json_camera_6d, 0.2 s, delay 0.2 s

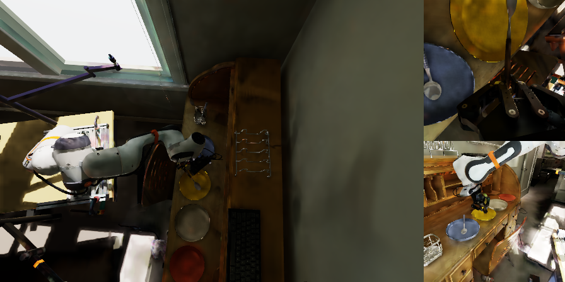R -173 156 1153, -32 49 81, -67 49 -56, 13. Camera 1270, 0 -28 -96
{"arm": {"position": [-0.173, 0.156, 1.153], "rotation": [0.674, 0.718, -0.173, -0.668, 0.491, -0.559], "gripper": 0.013}}

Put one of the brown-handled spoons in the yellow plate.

{"arm": {"position": [-0.185, 0.172, 1.194], "rotation": [0.701, 0.696, -0.153, -0.637, 0.516, -0.573], "gripper": 0.000}}
